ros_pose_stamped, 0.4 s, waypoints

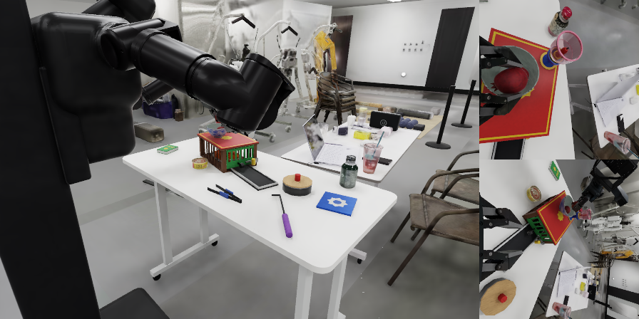R 410 -146 260, 71 49 -51, 57 -82 1, 38. L 588 177 228, 54 -2 -84, -10 -99 -4, 44. Camera -326 -869 542, 66 66 -36, 70 -71 0
right_pose: {position: {x: 0.4105, y: -0.1462, z: 0.2604}, orientation: {x: -0.829, y: -0.259, z: -0.475, w: 0.144}}
right_gripper: {position: 0.0384}
left_pose: {position: {x: 0.5877, y: 0.1774, z: 0.2281}, orientation: {x: -0.959, y: 0.053, z: -0.279, w: 0.004}}
left_gripper: {position: 0.0437}

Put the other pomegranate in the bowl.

right_pose: {position: {x: 0.4107, y: -0.1463, z: 0.2605}, orientation: {x: -0.828, y: -0.260, z: -0.475, w: 0.145}}
right_gripper: {position: 0.0387}
left_pose: {position: {x: 0.5753, y: 0.2110, z: 0.2289}, orientation: {x: -0.982, y: -0.037, z: -0.177, w: 0.054}}
left_gripper: {position: 0.0000}
